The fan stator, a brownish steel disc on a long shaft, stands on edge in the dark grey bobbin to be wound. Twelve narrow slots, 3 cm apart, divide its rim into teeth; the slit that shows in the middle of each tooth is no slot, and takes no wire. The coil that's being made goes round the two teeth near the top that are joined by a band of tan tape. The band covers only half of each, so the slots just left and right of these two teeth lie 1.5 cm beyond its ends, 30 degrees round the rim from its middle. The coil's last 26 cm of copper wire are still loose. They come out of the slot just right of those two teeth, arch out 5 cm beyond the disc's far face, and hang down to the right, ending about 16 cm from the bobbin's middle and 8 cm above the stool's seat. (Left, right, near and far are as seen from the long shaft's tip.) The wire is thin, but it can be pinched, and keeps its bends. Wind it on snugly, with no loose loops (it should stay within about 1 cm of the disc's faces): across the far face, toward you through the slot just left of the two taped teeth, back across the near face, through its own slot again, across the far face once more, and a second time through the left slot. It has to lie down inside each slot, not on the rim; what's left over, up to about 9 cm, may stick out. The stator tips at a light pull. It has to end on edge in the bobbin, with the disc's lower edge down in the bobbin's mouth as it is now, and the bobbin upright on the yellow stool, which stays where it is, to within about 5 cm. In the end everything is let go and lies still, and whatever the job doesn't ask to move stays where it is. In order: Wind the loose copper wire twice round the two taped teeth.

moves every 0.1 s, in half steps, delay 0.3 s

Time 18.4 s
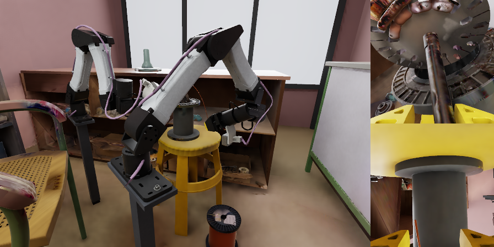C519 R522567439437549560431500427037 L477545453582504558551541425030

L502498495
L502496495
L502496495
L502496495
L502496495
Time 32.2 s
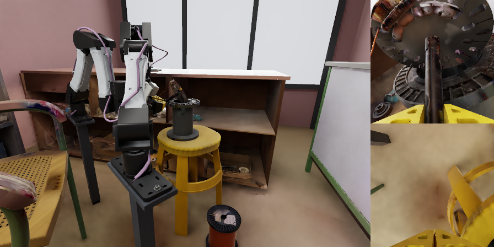C519 R446555475483598510590511543000 L476545452582500557553537424014

R480480477501496511500
R480478484505496513500
R478480489507496512500
R477482492507496512500
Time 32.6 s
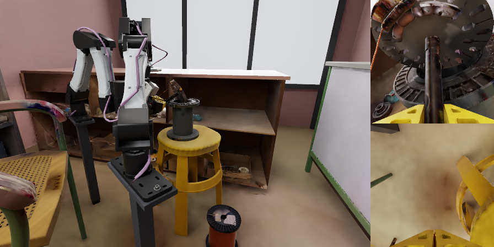C519 R445555469480598505588516544000 L476545452582500557553537424014

R478482494505498513500
R478484494505498513500
R477484497505498513500
R478486501505498513500
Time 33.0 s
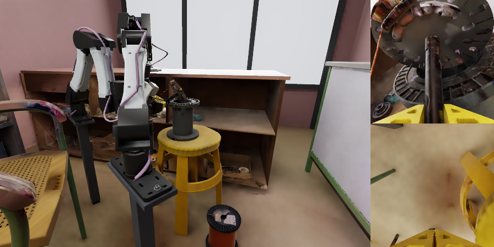C519 R445555465479598504588517544000 L476545452582500557553537424014

R478486505505498513500
R478486505505498513500
R479486503504498511500
R479486503504498511500
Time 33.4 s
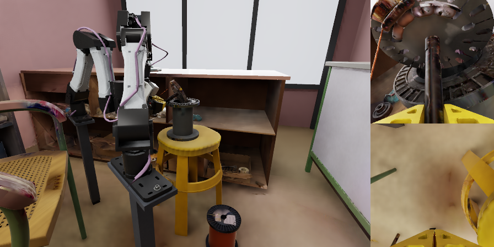C519 R445554464478598504588518544000 L476545452582500557553537424014

R479488503503498510500
R482492501502498508500
R487498501
R490500499
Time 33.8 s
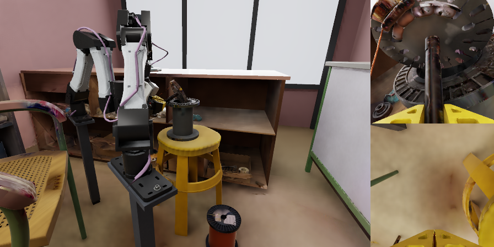C519 R445553464476597505587519545000 L476545452582500557553537424014

R491502496
R491502496
R487480477496502509500
R485456456492506514500
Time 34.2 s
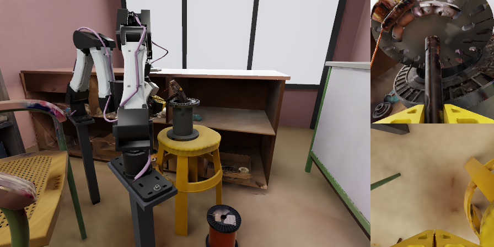C519 R444552465475597506587520545000 L476545452582500557553537424014

R482432443494506517500
R485418440497506515500
R497414445505510509500
R508414448509514504500
R520414454520522498500
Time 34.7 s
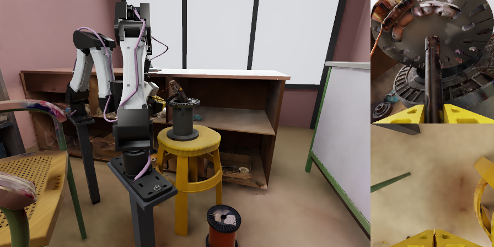C519 R442546460468595506585526545000 L476545452582500557553537424014

R528416464528530493500
R537424468535534492500
R542432477539538492500
R547444478541538491500
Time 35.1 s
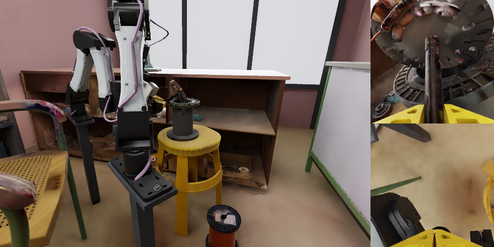C519 R441532451464592515586527543000 L476545452582500557553537424014

R551448481542540493500
R559452479541542491500
R564454476541544491500
R574462473539546492500
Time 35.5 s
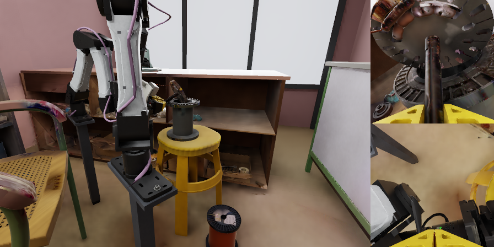C519 R447522444470587538592516535000 L476545452582500557553538424014

R578470468537548493500
R584484467533548498500
R588494465530550504500
R568496478519538505500
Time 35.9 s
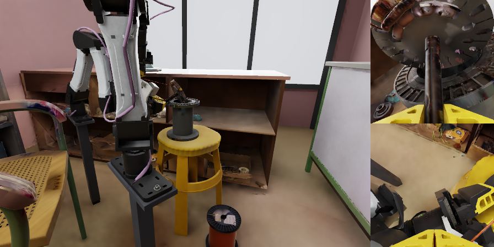C519 R453517439480580557597508524000 L476545452582500557553538424014

R567504481515536506500
R567514481513536507500
R578532475510540506500
R579532477510542506500
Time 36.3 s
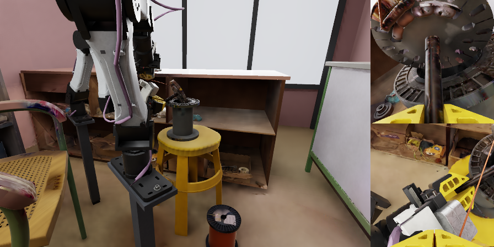C519 R464517432491569572600507505000 L476545452582500557552539424014

R580526479507544508500
R587526479502546508500
R597514481497552511500
R602504482493556513500
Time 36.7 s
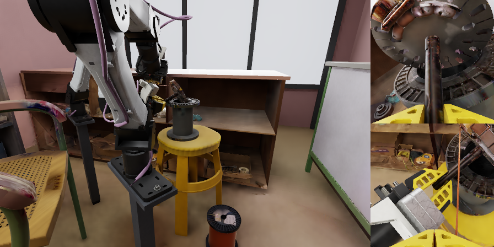C519 R472522429498563578599512493000 L476545452582500557552539424014

R603494488491560517500
R607488491487562518500
R605482496487564521500
R604476497488564523500
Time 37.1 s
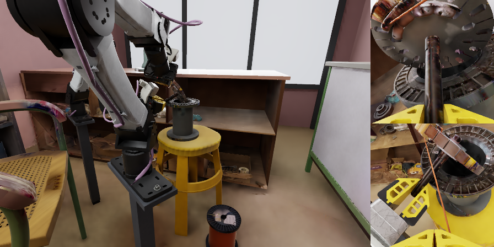C519 R482522428505560580595521478000 L476545452582500557552538424014

R599474502488562523500
R598472503487560521500
R596474508487556518500
R595472514490554515500
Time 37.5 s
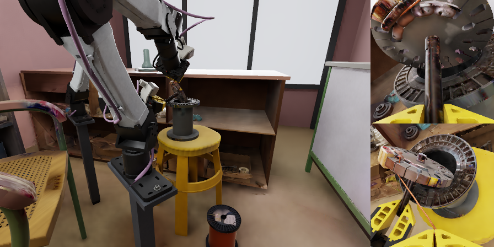C519 R492519430512564576584533458000 L476545452582500557553538424014

R590472521492552514500
R586468528492548511500
R581464535492542507500
R577464540492538502500
